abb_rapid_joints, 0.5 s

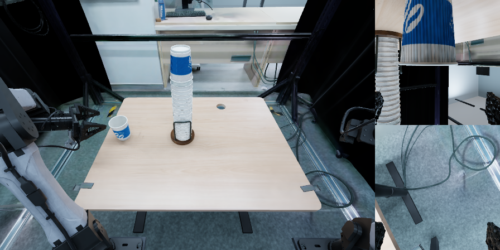R joints -28 69 54 -46 0 -1, 261 -451 151, 42 -23 -88, -48 -88 1, 93. L joints 39 122 90 -64 64 -83, 393 429 126, 52 -74 -43, 82 57 1, 93. Camera -52 85 547, 70 1 -71, 0 -100 -1
T_ROB_R: MoveAbsJ [-28.3,69.2,54.1,-45.7,-0.1,-0.7], vmax, fine, tool0;
T_ROB_R: g_MoveTo 93.3;
T_ROB_L: MoveAbsJ [38.5,121.6,89.8,-64.1,64.4,-82.7], vmax, fine, tool0;
T_ROB_L: g_MoveTo 93.1;

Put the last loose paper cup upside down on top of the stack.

T_ROB_R: g_MoveTo 94.0;
T_ROB_L: MoveAbsJ [38.6,121.7,89.8,-65.6,64.9,-82.8], vmax, fine, tool0;
T_ROB_L: g_MoveTo 94.0;
